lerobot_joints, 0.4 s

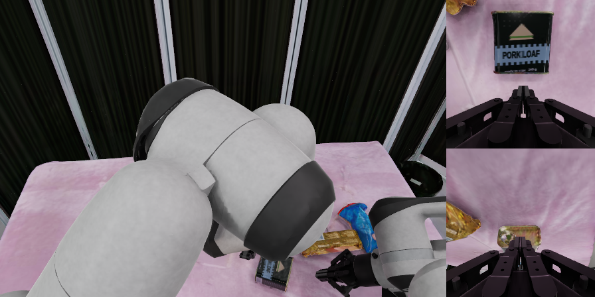R joints -86 66 46 -155 31 186 -15, 328 -228 82, 28 65 -71, -92 39 0, 1. L joints -58 43 16 -126 -54 162 74, 405 -46 83, -3 -6 -100, -92 39 0, 1. Camera -80 48 940, 73 -3 -68, -5 -100 -1
{"right_j1.pos": -85.6, "right_j2.pos": 65.6, "right_j3.pos": 46.4, "right_j4.pos": -155.1, "right_j5.pos": 31.2, "right_j6.pos": 186.1, "right_j7.pos": -14.6, "right_grip.pos": 2, "left_j1.pos": -58.0, "left_j2.pos": 43.3, "left_j3.pos": 16.1, "left_j4.pos": -125.8, "left_j5.pos": -54.4, "left_j6.pos": 162.1, "left_j7.pos": 74.1, "left_grip.pos": 1}

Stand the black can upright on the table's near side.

{"right_j1.pos": -83.4, "right_j2.pos": 69.9, "right_j3.pos": 45.8, "right_j4.pos": -153.0, "right_j5.pos": 31.1, "right_j6.pos": 189.0, "right_j7.pos": -15.0, "right_grip.pos": 0, "left_j1.pos": -57.5, "left_j2.pos": 44.8, "left_j3.pos": 15.3, "left_j4.pos": -124.9, "left_j5.pos": -55.4, "left_j6.pos": 162.8, "left_j7.pos": 75.0, "left_grip.pos": 0}
